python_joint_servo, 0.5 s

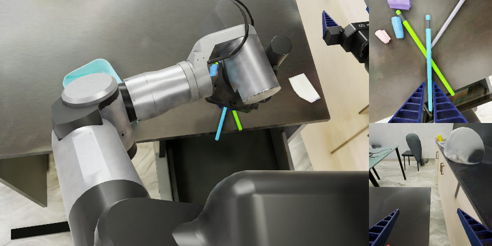R joints -10 -9 -3 -115 -18 45 -96, 532 -214 493, 94 15 -30, 16 -99 -2, 103. L joints -57 30 -59 -94 46 85 37, 374 40 336, 20 -6 -98, -29 -96 0, 16. Camera 4 199 1160, 37 -7 -93, -2 -100 6
right.servo_j([-0.174, -0.165, -0.052, -2.015, -0.306, 0.793, -1.676])
right.gripper.move(0.103)
left.servo_j([-0.997, 0.516, -1.028, -1.632, 0.808, 1.486, 0.648])
left.gripper.move(0.016)

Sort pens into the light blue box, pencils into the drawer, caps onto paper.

left.servo_j([-0.984, 0.492, -1.048, -1.569, 0.788, 1.436, 0.675])
left.gripper.move(0.000)
